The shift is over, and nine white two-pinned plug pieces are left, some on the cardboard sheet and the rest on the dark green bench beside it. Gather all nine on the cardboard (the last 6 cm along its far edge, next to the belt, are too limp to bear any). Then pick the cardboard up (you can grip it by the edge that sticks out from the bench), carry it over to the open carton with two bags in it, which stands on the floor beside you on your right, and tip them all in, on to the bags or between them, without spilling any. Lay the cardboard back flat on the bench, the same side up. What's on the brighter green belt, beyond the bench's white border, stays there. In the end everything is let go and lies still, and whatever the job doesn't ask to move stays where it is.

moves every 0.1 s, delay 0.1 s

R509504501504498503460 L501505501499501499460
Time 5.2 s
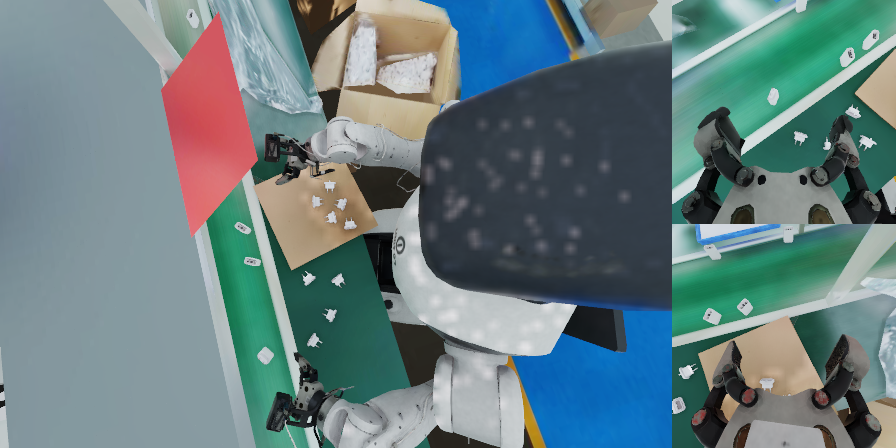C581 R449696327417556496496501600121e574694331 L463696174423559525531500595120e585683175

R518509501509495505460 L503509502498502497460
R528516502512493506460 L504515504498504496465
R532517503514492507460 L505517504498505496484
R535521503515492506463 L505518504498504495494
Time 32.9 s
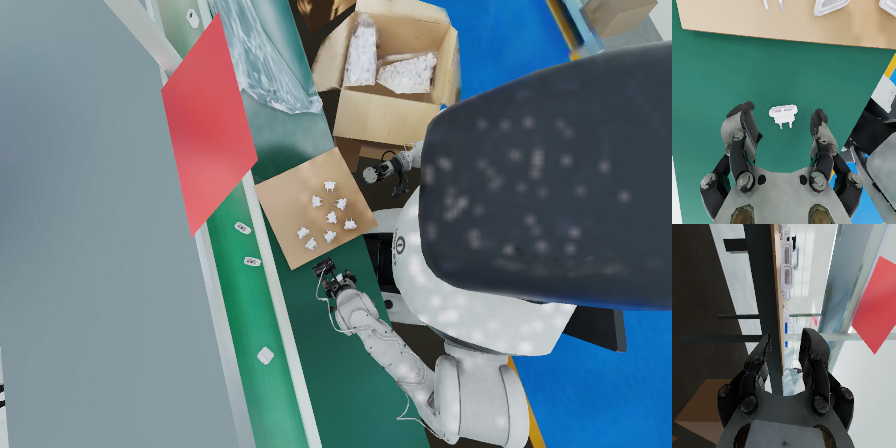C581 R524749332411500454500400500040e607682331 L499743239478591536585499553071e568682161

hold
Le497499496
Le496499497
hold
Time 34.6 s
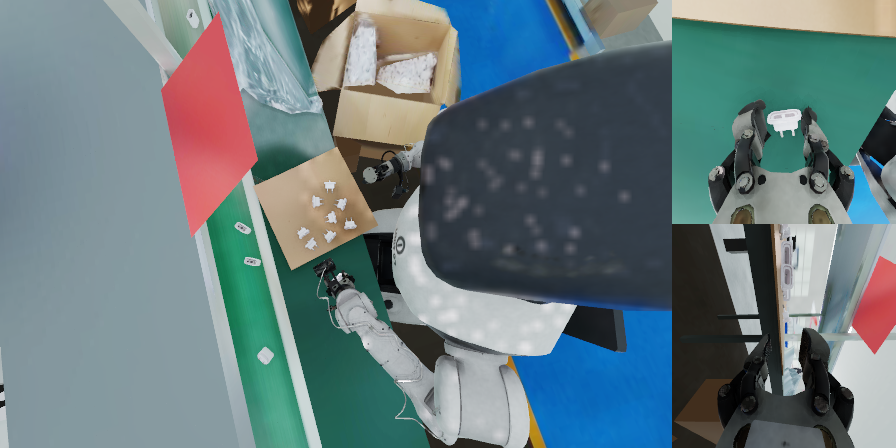C581 R524749332411500454500400500040e607682331 L499749239478591536585500552045e567682160

L500472499
L499481500
L499495499
L500501498
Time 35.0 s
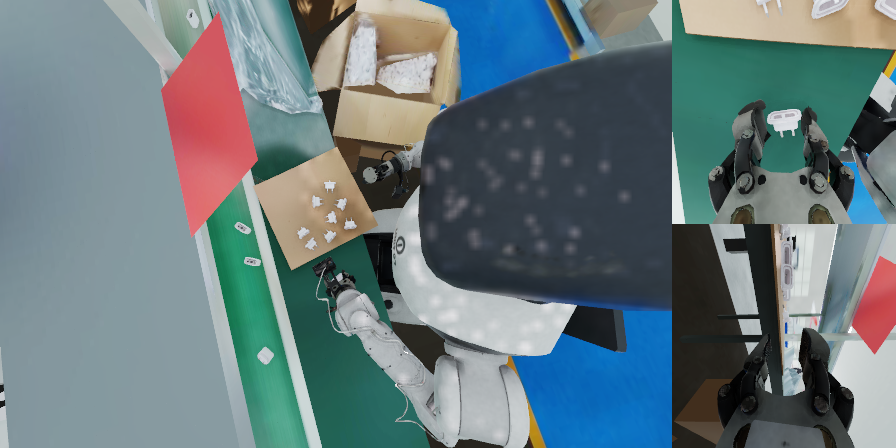C581 R524749332411500454500400500040e607682331 L499742240478590537585500552045e567682160

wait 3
L495501507
L491501515
L486500524
L483500528
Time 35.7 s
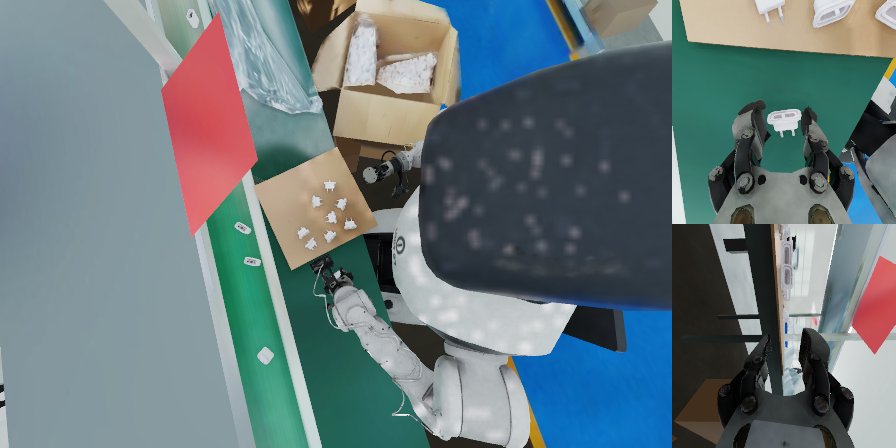C581 R524749332411500454500400500040e607682331 L496742243478591536585499552045e564684164

L482499530
L482500530
L482500530
L482500530
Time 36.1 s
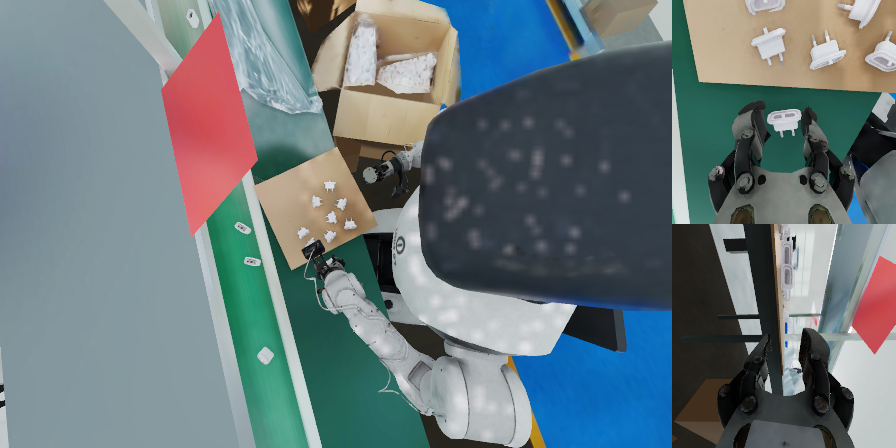C581 R524749332411500454500400500040e607682331 L489742254478591536585499553045e557688174

L483500530
L483500530
L483500530
L482500529
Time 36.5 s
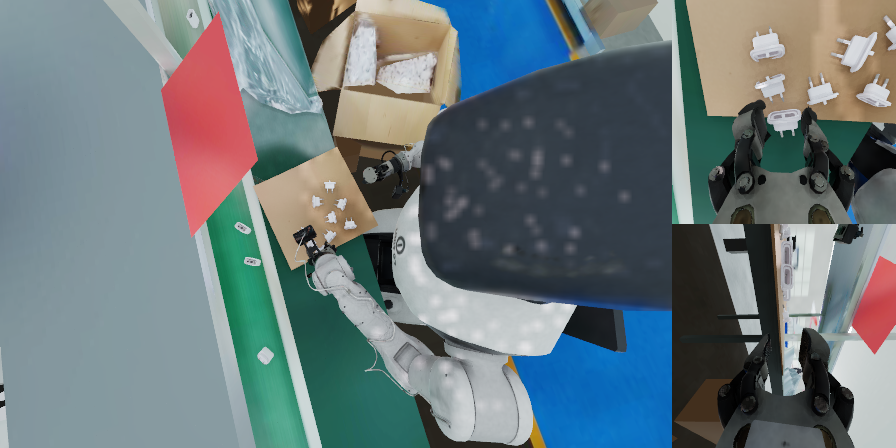C581 R524749332411500454500400500040e607682331 L481742268478591537585499553045e548690187

L482500529
L482500530
L483500530
L483500529e476493523
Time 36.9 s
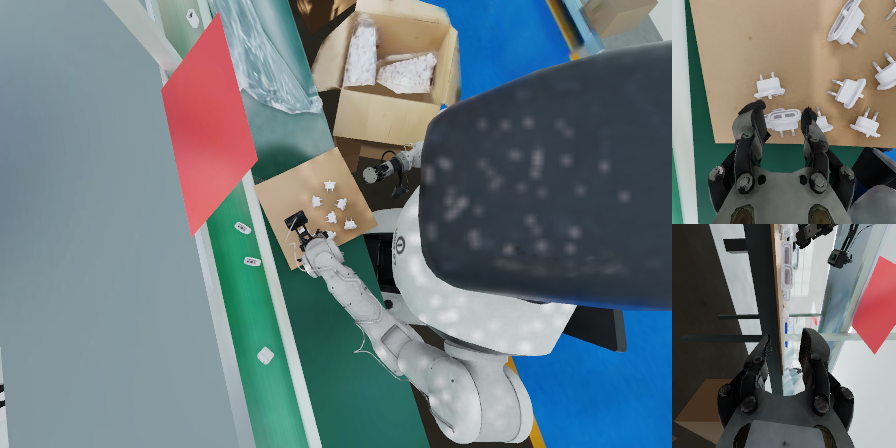C581 R524749332411500454500400500040e607682331 L474742279478591536585499553045e539689197

L482500529e476491524
L482499529
L483499529
L483500529
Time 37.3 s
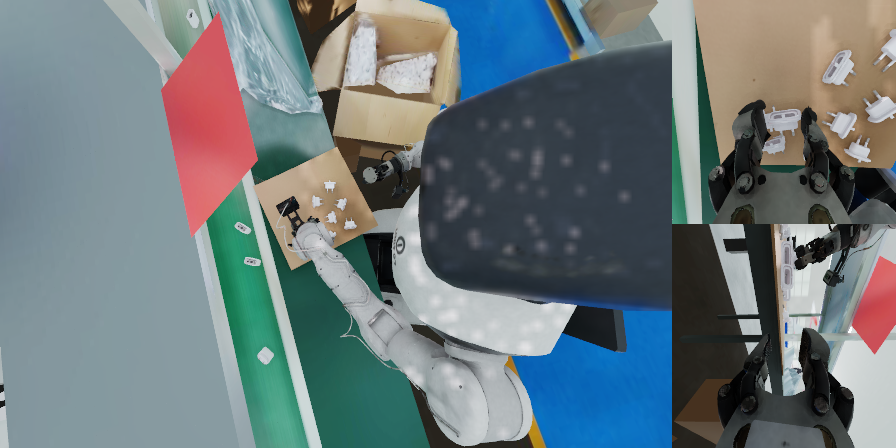C581 R524749332411500454500400500040e607682331 L468742290478591537585499553045e532686206

L486508522
L490516515
L495519506
L498515504e490495502
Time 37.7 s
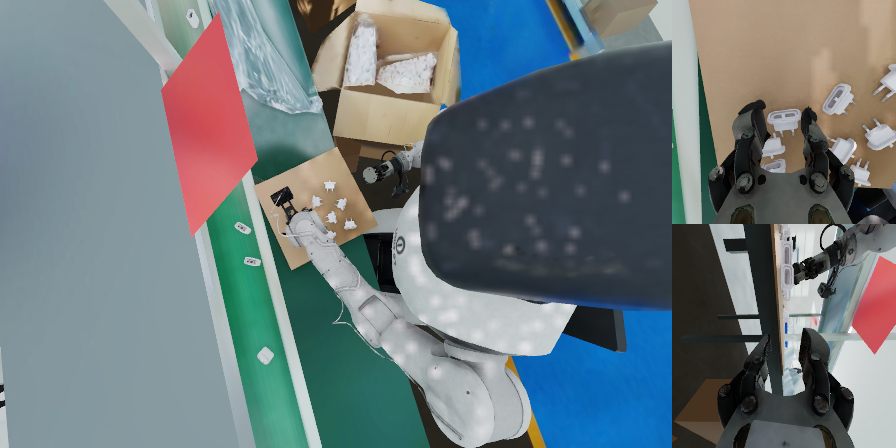C581 R524749332411500454500400500040e607682331 L463746298478590537585499553045e527682214

L500508502499500500519e491496498
L498503499498500501519
L499497499499500501516
L500492499
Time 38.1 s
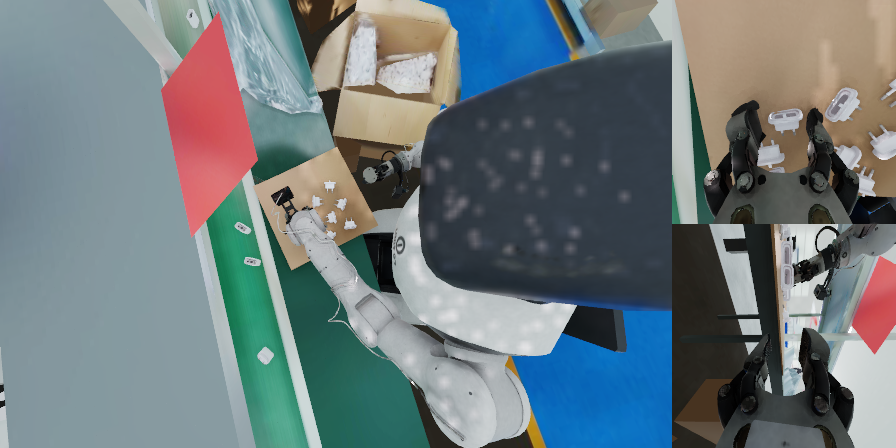C581 R524749332411500454500400500040e607682331 L463749298478591536585500553062e525681214

L502482497
L504476494
L502484498e496501490
L500495500e495499494
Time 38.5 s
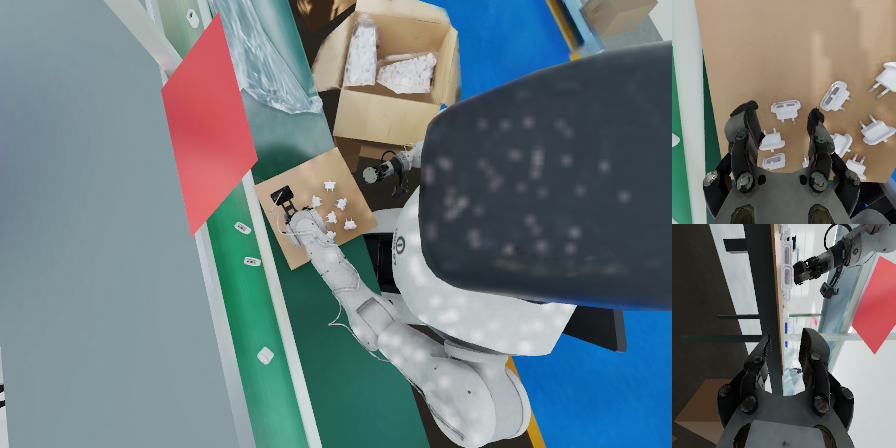C581 R524749332411500454500400500040e607682331 L464742297478591536585499553063e525682212

hold
hold
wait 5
L504499492
L508498484
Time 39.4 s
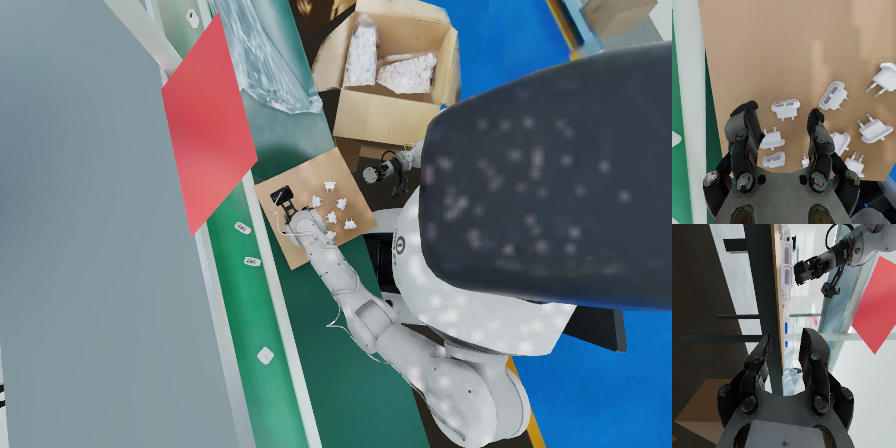C581 R524749332411500454500400500040e607682331 L464741296477591536585500553063e524682209

L513499476
L516499473
L516499471
L516498470
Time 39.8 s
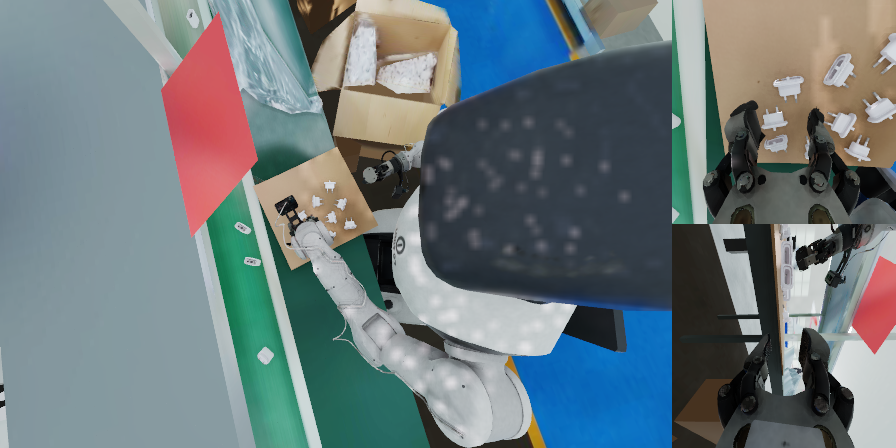C581 R524749332411500454500400500040e607682330 L468740287477591536585501553063e528685200

R493502493 L515498470
R487504487501501500500 L516498471
R478503482e493509480 L516498471
R474502481499501501500e489511478 L516498470e511499468
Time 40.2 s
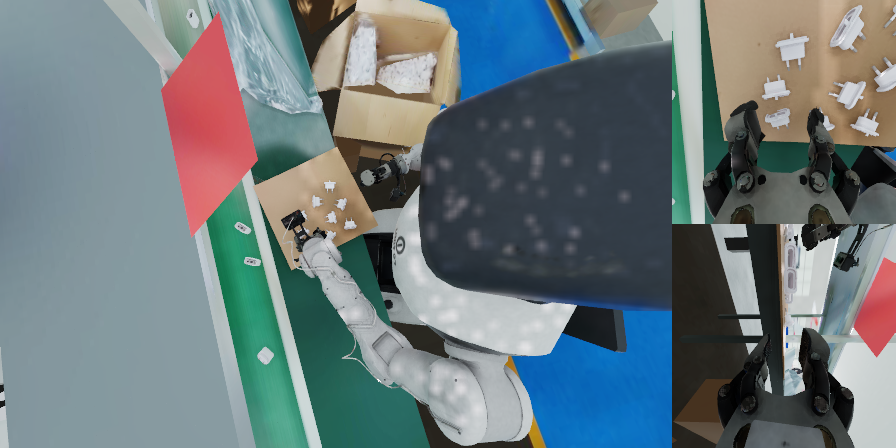C581 R521751328411501454499400499040e606683328 L475739275477591536585500553063e535687188

R475500489499502501482 L515498470e511497467
R482500494500501501482 L515498470
R491499498500501501475 L516498471
R497498499500501500484 L515498470
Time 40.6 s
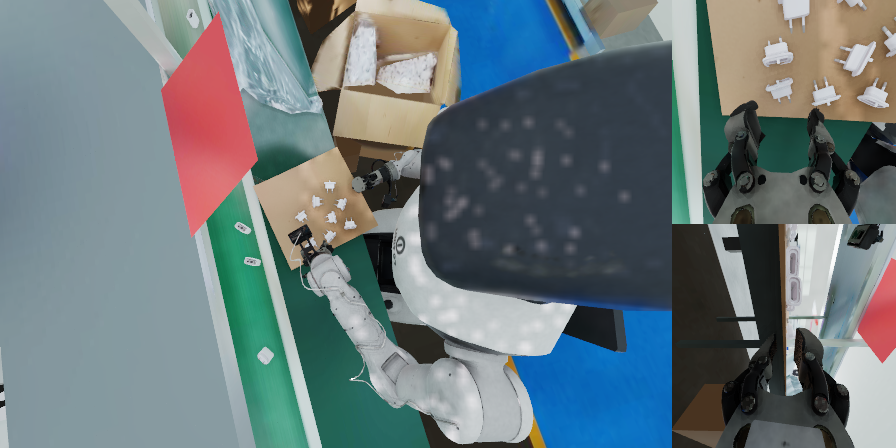C581 R513751323411500455500400500016e603686322 L481738261477591536585500553063e540686174

R500499499500500500489 L515496470
R500499500e498502493 L515495470
R500499501500500500494e498502492 L514489474
R499499501 L512483477e505487472
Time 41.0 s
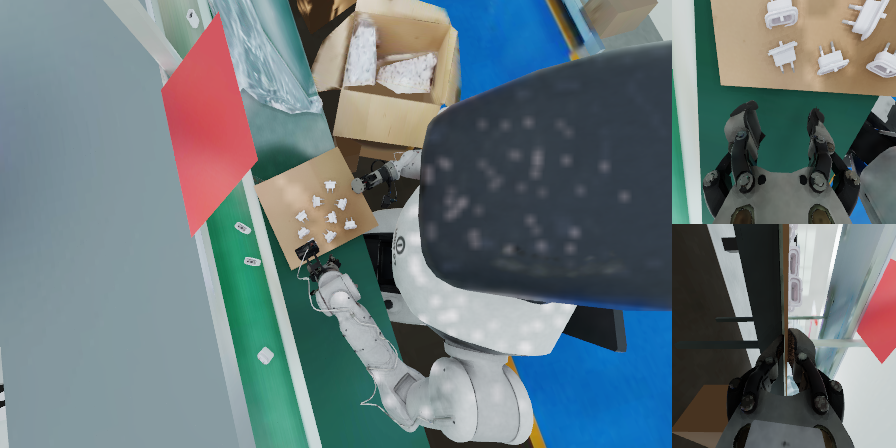C581 R513751323411500455500400500003e603686321 L487736251478591536585500553063e546684165

R499494500 L507477485e497488479
R500491499 L503477491
R501491500 L500479496
R501495500 L499489497
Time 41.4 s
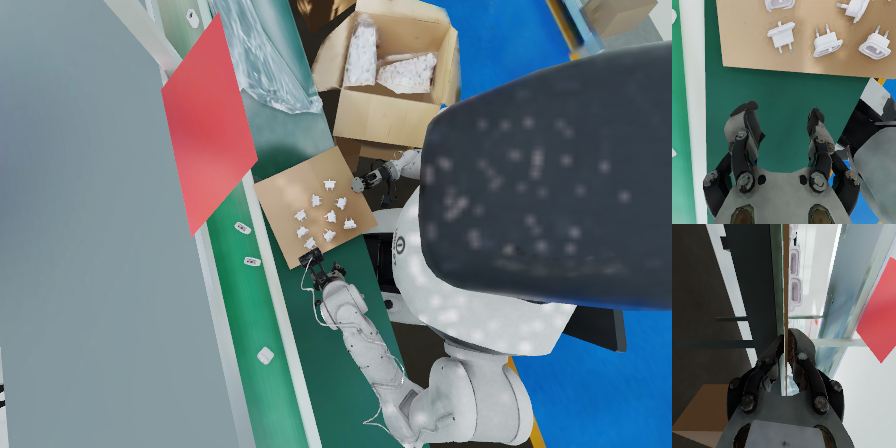C581 R513749323411500455500400500003e605685320 L490727245478591536585500553063e545680157

R500485500 L499486499e488493493
R500472500 L499478499e483491492
R501479501 L498483499
R502494501 L499494500
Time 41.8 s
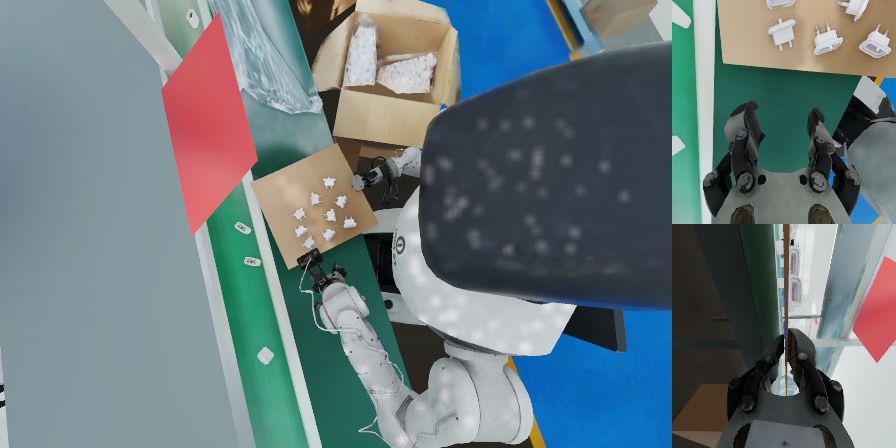C581 R512742323410500455500400501003e609683319 L490721245478591536585500553063e542678155

hold
hold
hold
R503491506501501500497
R504483511500502500497
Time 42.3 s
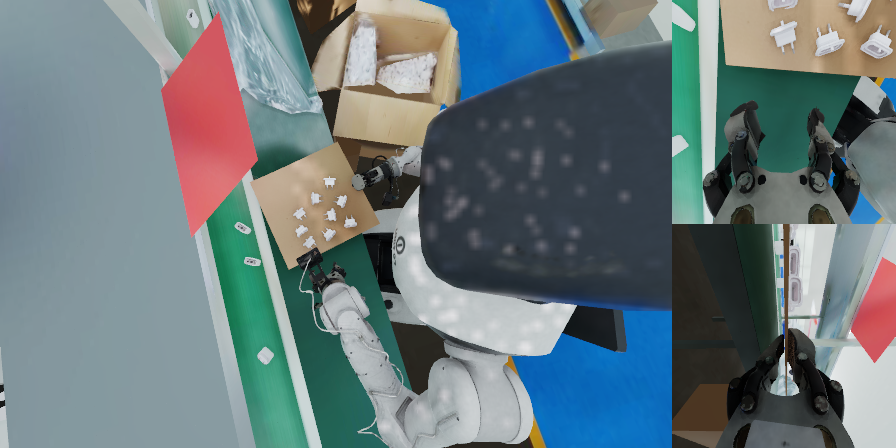C581 R513741324410500456500400500003e610681318 L490720245478591536585500553063e541678155

R507480520500506500497
R510482527501510500497
R512484530501515500497
R511486530500518500497
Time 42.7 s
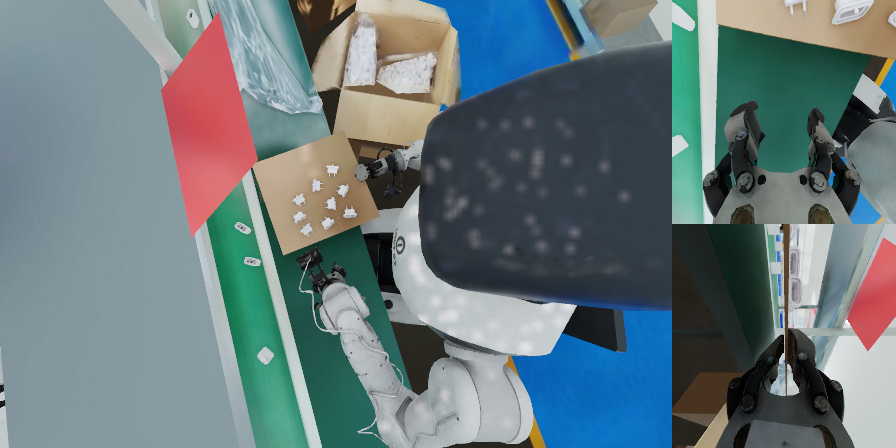C581 R516734332406500466500400500003e615677315 L490720245478591536585500553063e541678155

R511486529500519500497
R511486529500519500497e503492469
R511487528500519500497e501492470
R511487529500519500497
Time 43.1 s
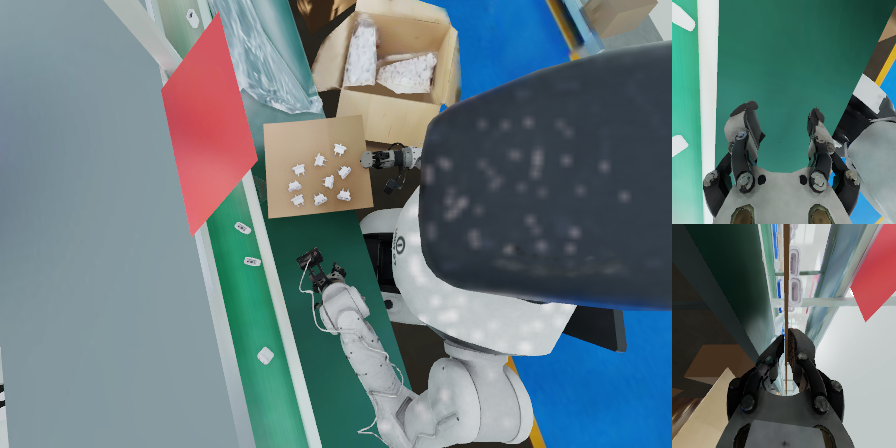C581 R520729345400500493500400500003e618673305 L490720245478591536585500553063e541678155

R512488529501519500497
R513488529501519500497
R513488528500519500497e503490485
R513489529500519500497e505490490
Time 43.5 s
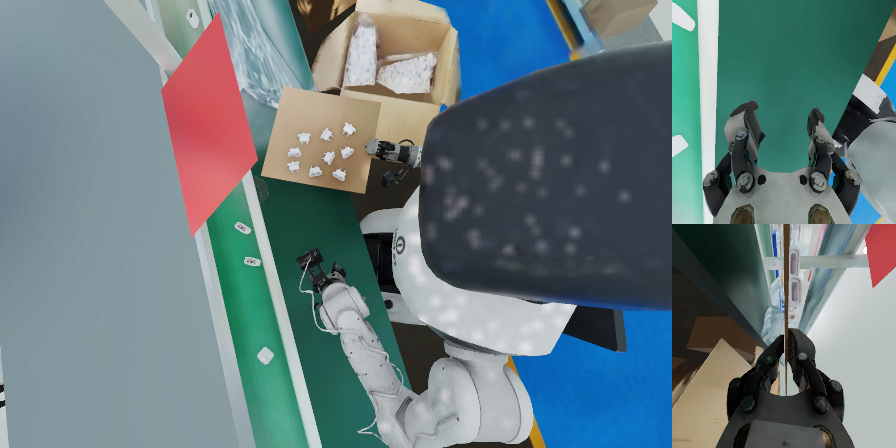C581 R524724358402500522500400500003e618670295 L490720245478591536585500553063e541678155

R513490526501517500497
R513491526501518500497
R514491528500519500497e501494492
R513490528500519501497e504494498
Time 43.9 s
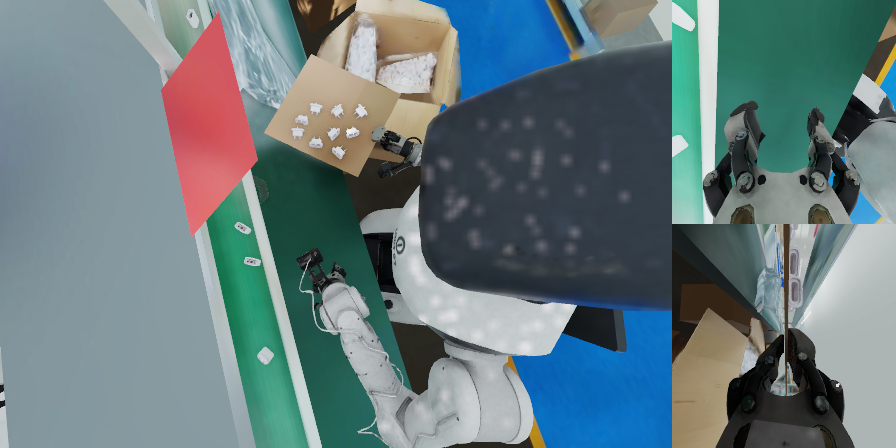C581 R531720372415500552500400501003e617668289 L490720245478591536585500553063e541678155

R512491525501517500497
R513492526501517500497
R514492528500519500497e498502498
R515492529500519500497e500502504
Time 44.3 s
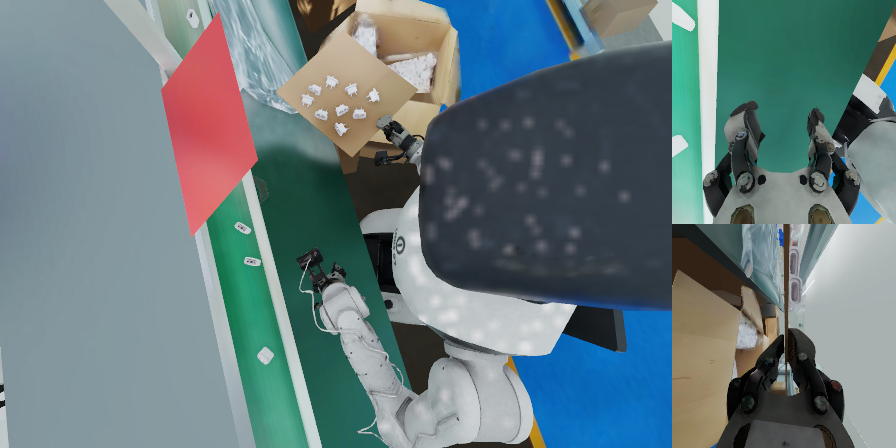C581 R537718382429501571499400501003e616668287 L490720245478591536585500553063e541678155

R512492525501517500497
R513492527501518501497
R514492528501518501497e495510508
R515492528501518501497e499510515
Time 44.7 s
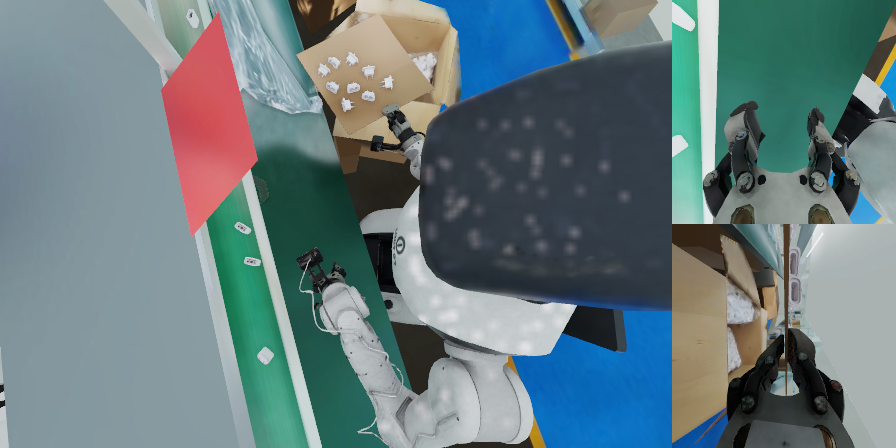C581 R544716394452501588500400501003e613671287 L490720245478591536585500553063e541678155

R512493527501517500497
R512493527500518500497
R513492528498518500497e494513517
R513492526497517500497e500510524
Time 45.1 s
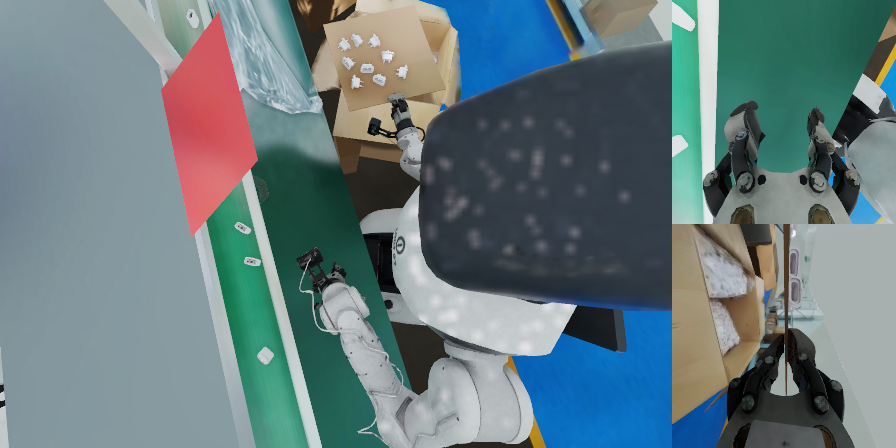C581 R551715405479503598499400503003e610676291 L490720245478591536585500553063e541678155

R504493516499508500497
R503495512496507500497
R508497514494509500497e503504519
R507492516496509501497e505503524
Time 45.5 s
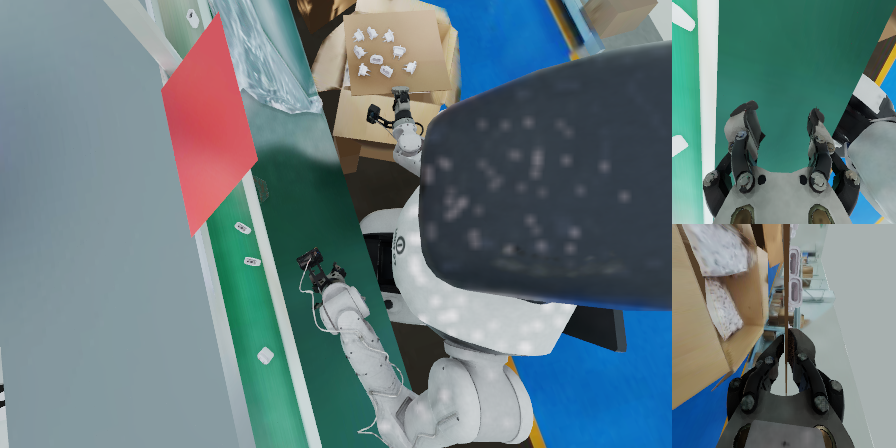C581 R555715412495511599499401511003e610679297 L490720245478591536585500553063e541678155

R501494510498504499497
R501495507496503500497
R504497508494505501497
R504494509496505501497e501502511
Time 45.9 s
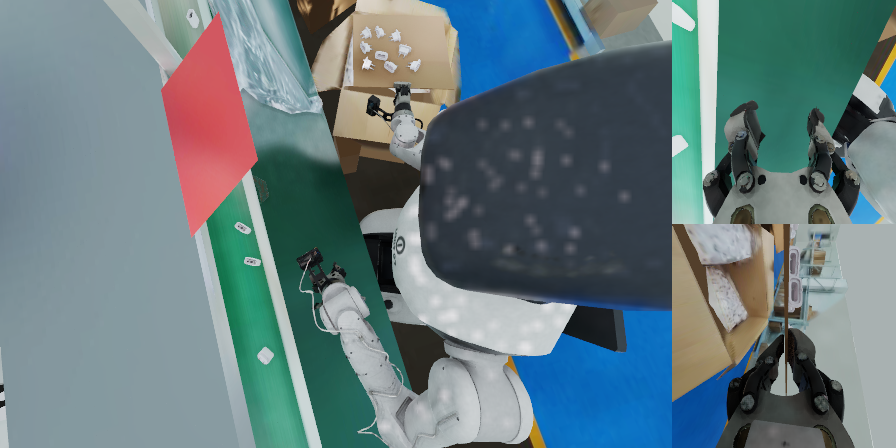C581 R557715416504519598500402519003e610680303 L490720245478591536585500553063e541678155

R503495508496504501497e502501512
R502495506496502500497
R503495506492503501497
R503496507487504502497
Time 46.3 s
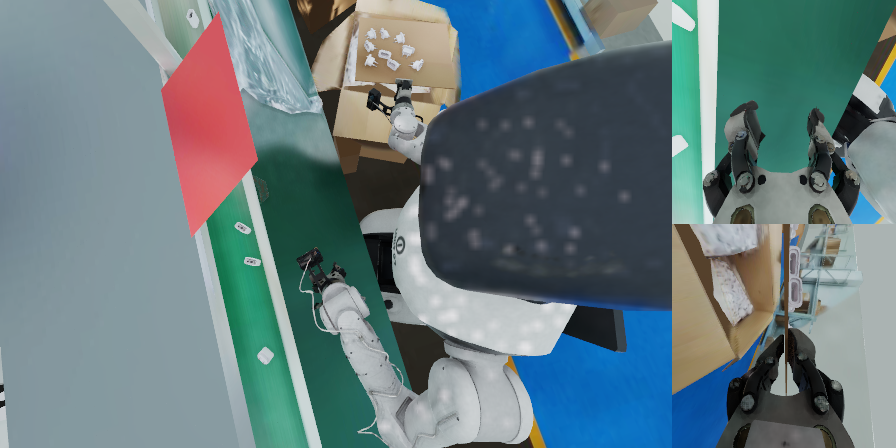C581 R559715418509528596502404528003e610681306 L490720245478591536585500553063e541678155

R502493507491503502497
R501492506
R500495503
R500497501
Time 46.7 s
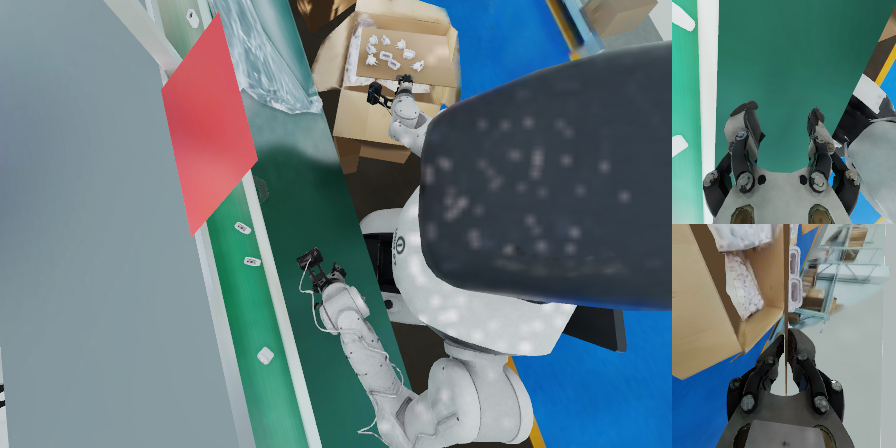C581 R559714419512539591504408538003e609682308 L490720245478591536585500553063e541678155

R500497501
R500497501
R501498501
hold
hold
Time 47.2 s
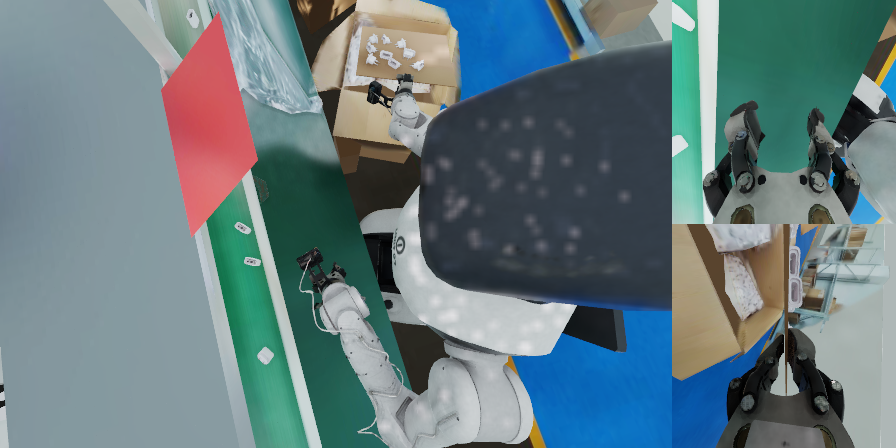C581 R559714420512538592504408538003e609682308 L490720245478591536585500553063e541678155

hold
R500500502493501502497
R501501504485501503497
R500496506483501503497
R501495507483502503497
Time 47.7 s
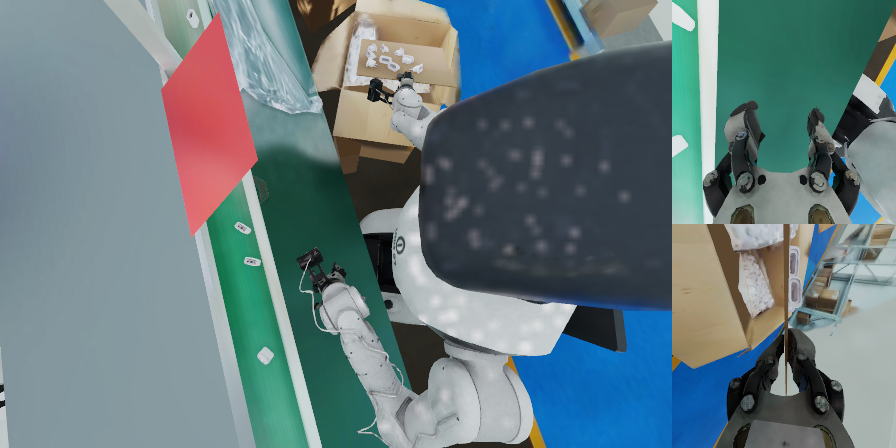C581 R560715420512556582507417555003e606684311 L490720245478591536585500553063e541678155

R500496507484502504497
R500496507484502504497
R500497505489502502497
R499497505496501501497
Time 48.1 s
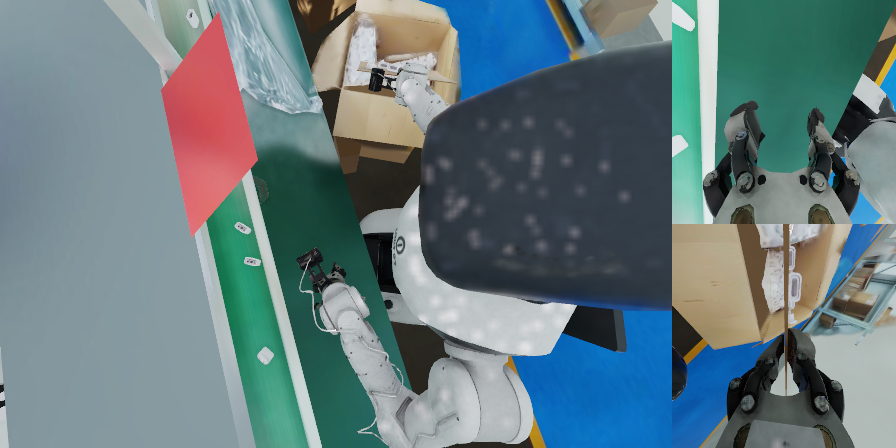C581 R560715421511572569511430571003e600688317 L490720245478591536585500553063e541678155

R499501501497500501497
hold
Re506497506
R500502500e507496505
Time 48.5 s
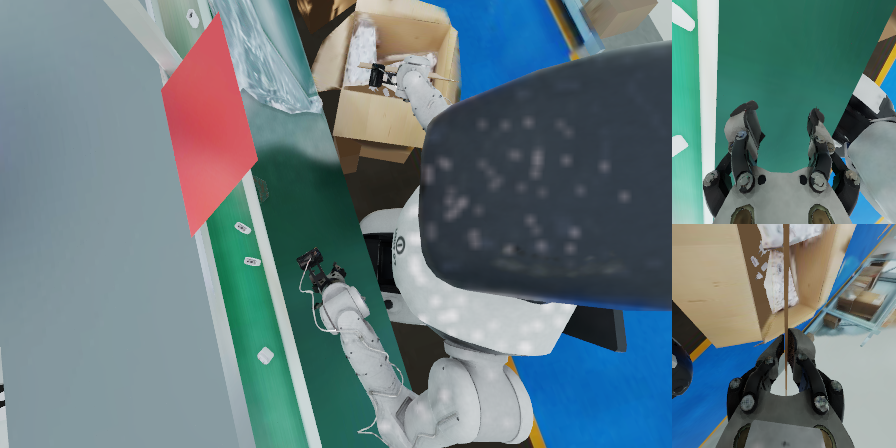C581 R560714422510574567512433573003e598689319 L490720245478591536585500553063e541678155

R500502499
R499502499
hold
hold
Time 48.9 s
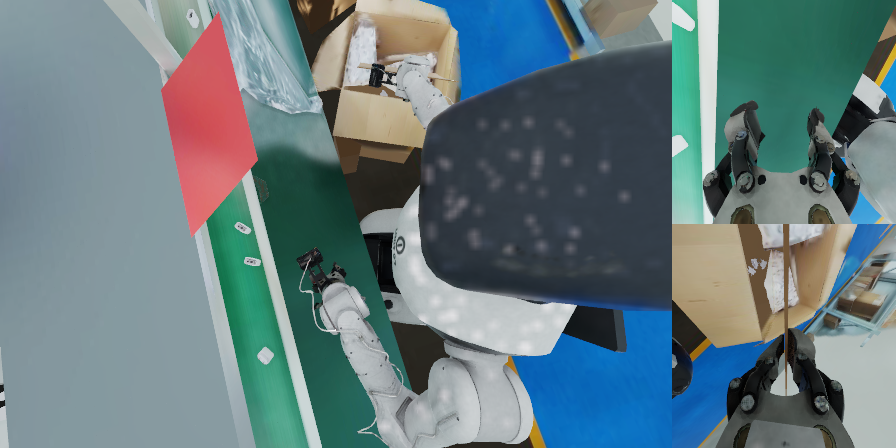C581 R560714422511574566512433573003e599688320 L490720245478591536585500553063e541678155

hold
hold
hold
hold
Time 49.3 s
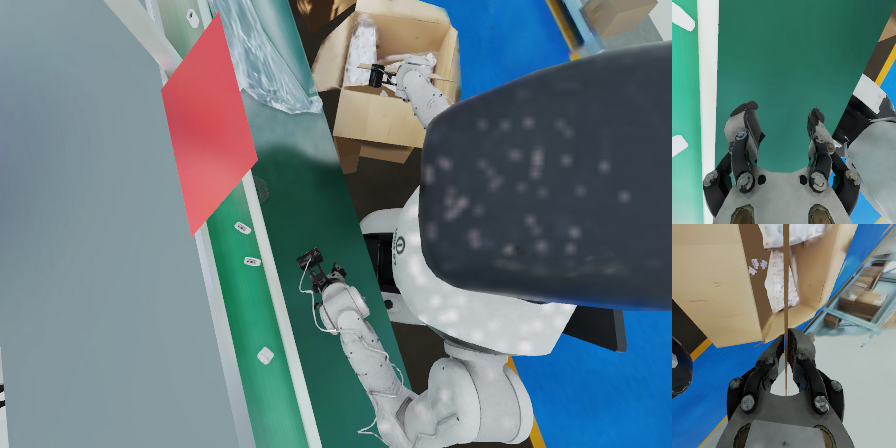C581 R560714422511574566512433573003e599688320 L490720245478591536585500553063e541678155

hold
R500500500505500499497
R500499499509500498497
R498501494513499497497
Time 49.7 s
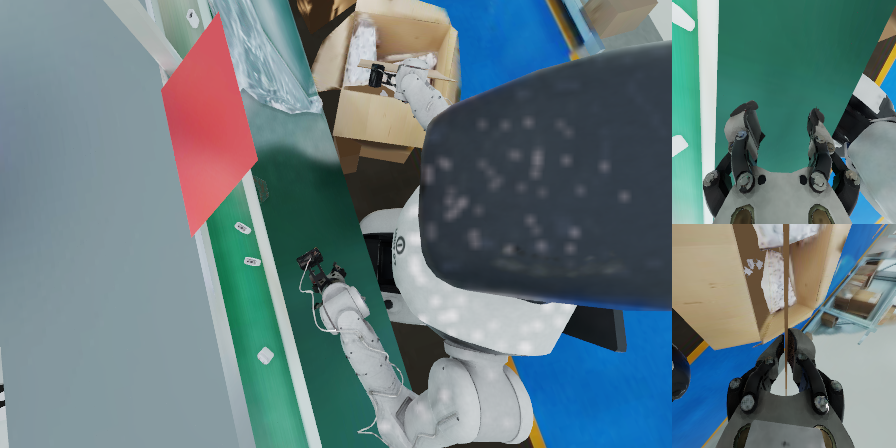C581 R560714422512569571511428568003e602687318 L490720245478591536585500553063e541678155

R495500493517498497497
R492503487517495497497
R491503484516493497497
R491504481515491498497
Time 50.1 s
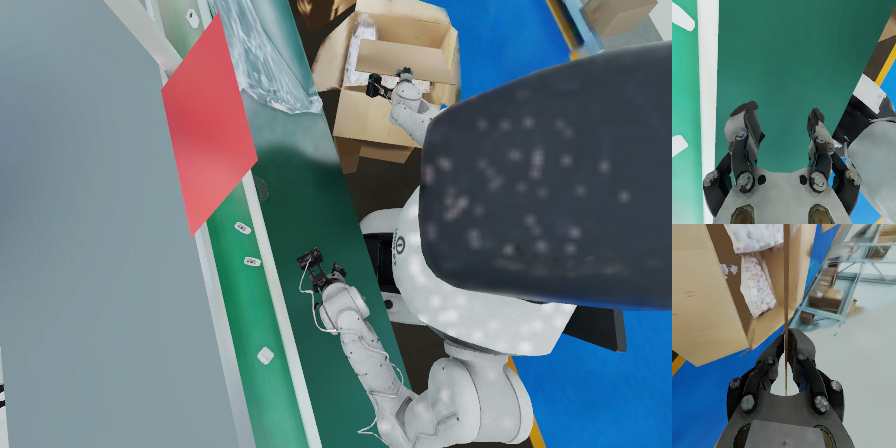C581 R558713420511550586507413549003e607683311 L490720245478591536585500553063e541678155

R490505481515490498497
R490506478513489498497
R488506476512488499497
R488506475511486500497
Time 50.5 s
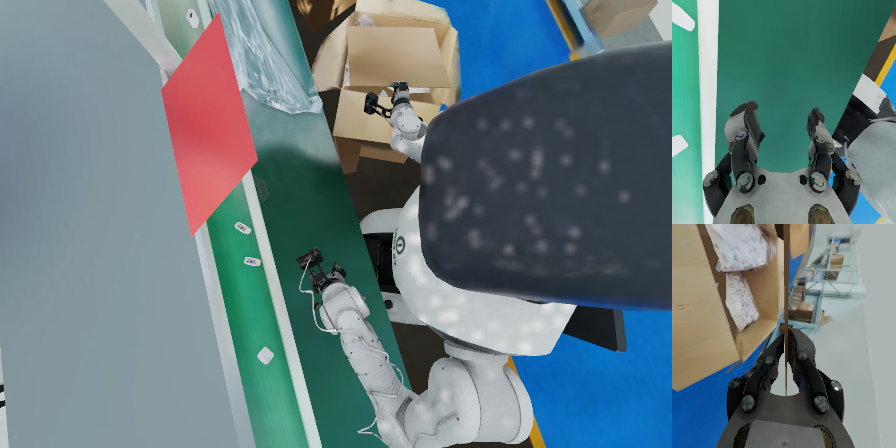C581 R552713412497528596501404528003e615677305 L490720245478591536585500553063e541678155

R487507474510485500497
R488507474509484500497e518481505
R487507474508483500497e518481510
R486506474507482500497
